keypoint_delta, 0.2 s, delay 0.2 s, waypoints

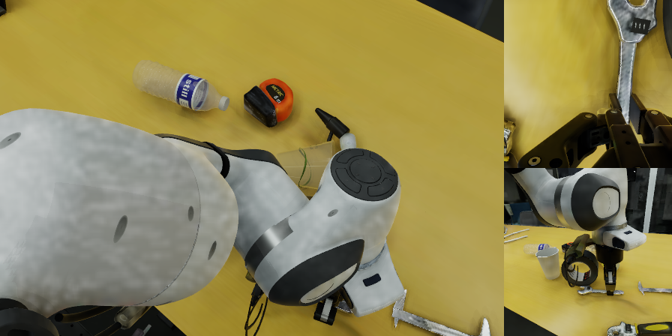R 118 783 289, 1 100 0, 35 -1 94, 17. Camera 796, 0 83 56, 100 0 0

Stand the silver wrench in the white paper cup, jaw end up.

R474504458504500513492500481
